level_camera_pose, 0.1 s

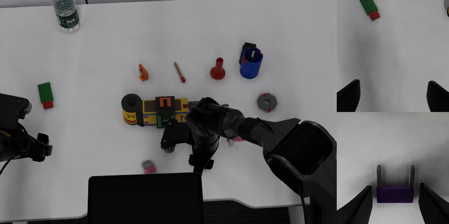R 85 1129 445, 4 100 -1, 26 0 97, 48. L -292 971 417, 10 88 46, 98 0 -21, 68. Camera 1144, 0 89 45, 100 0 0
R521782361504600499526500597048 L427743354510588546598500479068

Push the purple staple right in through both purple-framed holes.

R521783361504600499527499596050 L427743354510588545598500479069
